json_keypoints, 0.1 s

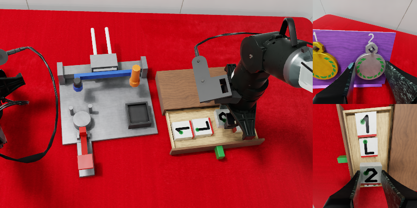R 298 -268 71, 0 0 -100, 100 0 0, 39. L 425 259 55, 83 34 -45, 38 -93 0, 55. Camera 4 4 690, 46 -17 -87, -11 -99 13
{"right": {"points": [297.5, -267.6, 190.9, 268.2, -268.2, 70.8, 327.6, -268.0, 71.0]}, "left": {"points": [326.0, 218.5, 109.1, 439.6, 224.4, 55.5, 411.1, 294.0, 55.5]}}

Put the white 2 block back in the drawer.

{"right": {"points": [297.6, -270.6, 181.8, 275.2, -271.7, 61.7, 320.6, -270.3, 61.9]}, "left": {"points": [326.0, 218.5, 109.1, 437.0, 230.7, 55.5, 413.7, 287.6, 55.5]}}
